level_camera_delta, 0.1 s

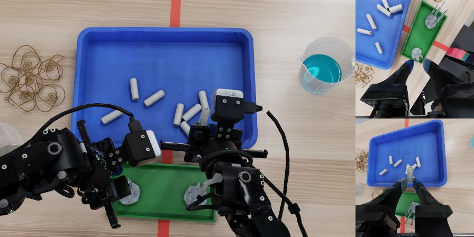R 43 802 256, -17 74 66, 97 24 -2, 12. L -90 790 165, 29 96 6, 35 -5 -94, 22. Camera 900, 0 95 32, 100 0 0

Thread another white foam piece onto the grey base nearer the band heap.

R496498490509493497496 L510467515498503496499
